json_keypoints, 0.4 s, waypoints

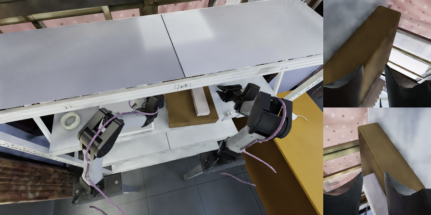R 360 -426 94, 91 2 -42, -42 -3 -91, 33. L 398 -85 83, 84 -26 -47, 48 -3 87, 32. Camera -75 22 813, 47 -11 -88, -22 -98 0
{"right": {"points": [250.9, -429.3, 144.7, 370.8, -425.6, 118.1, 348.5, -427.4, 70.1]}, "left": {"points": [297.0, -53.8, 139.9, 410.5, -86.1, 105.9, 385.1, -84.7, 60.1]}}

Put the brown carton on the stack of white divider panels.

{"right": {"points": [246.4, -422.3, 138.3, 365.9, -418.5, 109.8, 342.6, -418.9, 62.0]}, "left": {"points": [292.7, -46.0, 138.9, 406.4, -77.3, 104.6, 380.6, -77.0, 58.9]}}
